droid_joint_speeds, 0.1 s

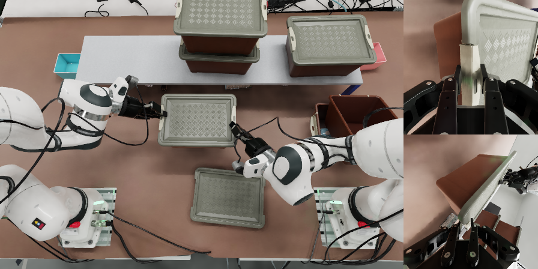R joints 46 0 26 -154 -127 131 36, 280 -74 185, 78 47 -40, 3 62 78, 26. L joints -36 -10 3 -157 -91 145 46, 331 205 180, 6 -73 -68, -1 -68 73, 27. Camera -43 32 1036, 32 2 -95, 0 -100 -3

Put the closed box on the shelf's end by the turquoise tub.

[0.01, -0.03, 0.02, 0.34, 0.34, 0.19, -0.44, 1.00, 0.31, -0.54, 0.14, -0.16, 0.85, -0.28, -0.56, 1.00]
